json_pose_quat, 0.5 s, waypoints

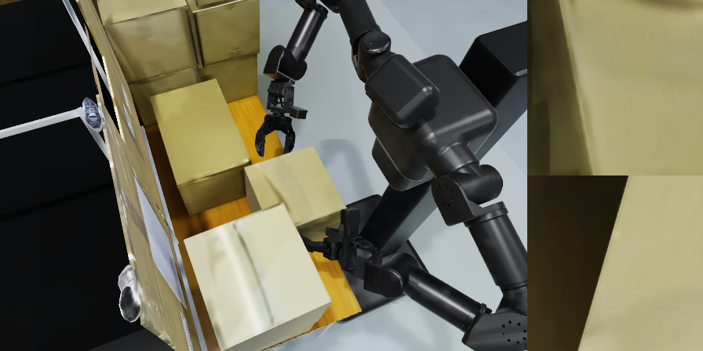R 299 -225 183, 37 62 -69, 88 0 47, 103. L 295 74 189, 26 -71 -65, -93 0 -37, 103. Camera 596 441 1356, -18 -46 -87, -93 36 0
{"right": {"position": [0.299, -0.225, 0.183], "rotation": [0.065, -0.594, -0.702, -0.387], "gripper": 0.103}, "left": {"position": [0.295, 0.074, 0.189], "rotation": [0.144, 0.589, -0.693, 0.391], "gripper": 0.103}}

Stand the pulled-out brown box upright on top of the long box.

{"right": {"position": [0.297, -0.197, 0.182], "rotation": [0.066, -0.593, -0.704, -0.385]}, "left": {"position": [0.296, 0.057, 0.188], "rotation": [0.141, 0.589, -0.693, 0.391]}}
